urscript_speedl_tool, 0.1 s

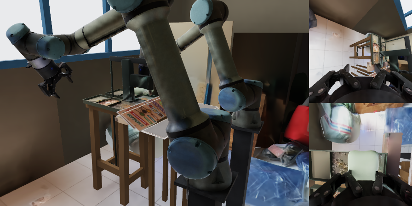R -79 369 1493, -10 99 7, 82 12 -56, 71. L -393 240 991, 21 78 59, 49 -61 62, 87. Camera 421, 0 29 96, 100 0 0

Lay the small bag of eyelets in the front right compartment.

speedl(in_tool([-0.006, 0.011, 0.101, 0.03, 0.00, 0.00]), a=5) # right
rq_move(167) # right
speedl(in_tool([0.000, 0.000, 0.000, 0.00, 0.00, 0.00]), a=5) # left
rq_move(0) # left
